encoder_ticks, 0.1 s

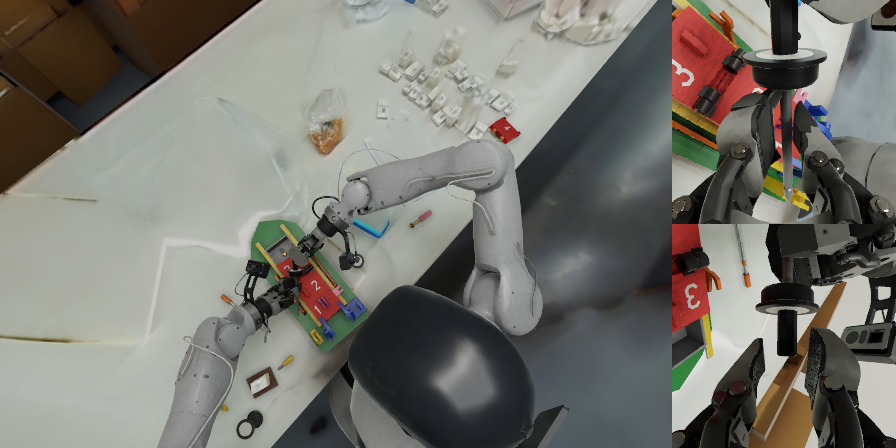R joints 40 -54 -60 -100 -93 23 -30, 423 -33 216, 8 90 -43, -11 44 89, 31. L joints -29 -54 48 -98 -40 -35 -19, 378 21 184, -10 -83 -55, -71 -32 62, 8. Camera 209 44 1186, 20 -22 -95, -74 -68 0
2502,1437,1369,906,986,2309,1709,31,1714,1437,2598,934,1596,1650,1829,8

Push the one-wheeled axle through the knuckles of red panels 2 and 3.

2482,1413,1381,913,991,2309,1726,32,1714,1437,2598,935,1596,1650,1829,0
